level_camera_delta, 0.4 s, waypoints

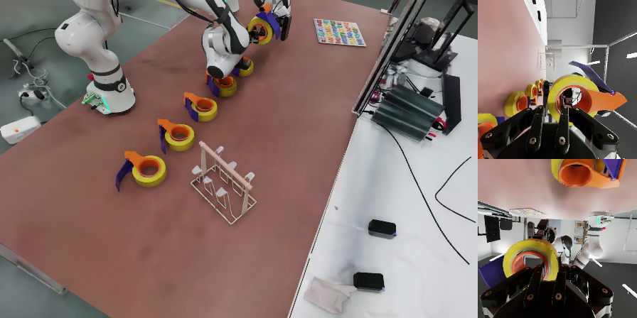R 96 621 1197, 42 -1 91, -91 8 42, 28. L 141 659 1201, -42 -2 -91, 0 -100 2, 30. Camera 873, 5 80 60, 100 -6 0

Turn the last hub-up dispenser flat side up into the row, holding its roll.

R497500500499500500472 L503506491500500500470
